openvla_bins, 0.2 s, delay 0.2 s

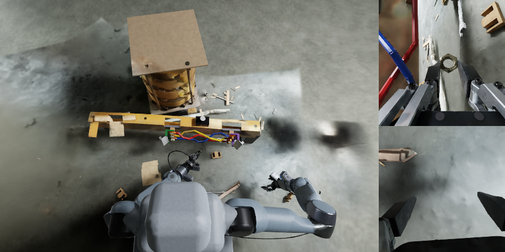R 533 402 1394, -36 21 91, 74 -52 42, 90. L 68 187 1372, 56 -47 68, -8 79 61, 25. Camera 1546, 1 -36 -93

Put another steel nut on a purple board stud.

167 148 129 110 153 109 226 168 115 114 158 124 140 29
